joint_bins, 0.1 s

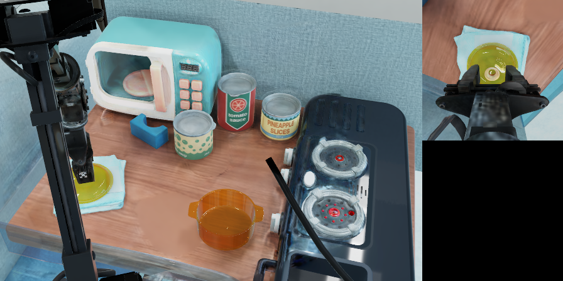R joints 33 20 23 3 43 -91, 272 176 47, 0 2 -100, -85 -53 -1, 39. Camera -206 -194 626, 70 24 -68, 32 -95 0

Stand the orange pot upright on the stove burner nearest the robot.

121 124 131 128 128 125 148
